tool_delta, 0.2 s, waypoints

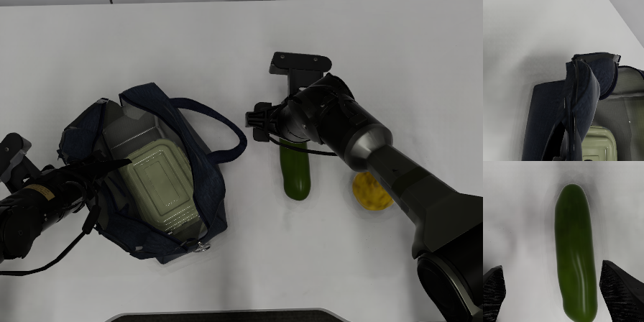R 70 829 387, -11 94 32, 99 11 0, 70. L -213 805 303, 25 76 60, 70 -57 42, 11. Camera 940, 0 93 37, 100 0 0

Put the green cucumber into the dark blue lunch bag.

R480514517507498499499 L500500500500500500489
